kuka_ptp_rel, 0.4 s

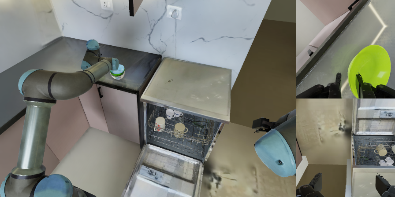R joints 45 -128 110 -96 -71 -40, 374 -367 -275, 50 -3 -87, 1 100 -3, 88. L joints 101 -43 60 -131 -78 63, 824 665 -571, 33 29 -90, 68 59 44, 27. Camera -83 -106 199, 68 26 -69, 36 -93 0

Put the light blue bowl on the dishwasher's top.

L: PTP_REL {A1 -0.10, A2 -1.46, A3 -0.68, A4 2.16, A5 0.04, A6 -0.09}
L: GRIP(26.4)
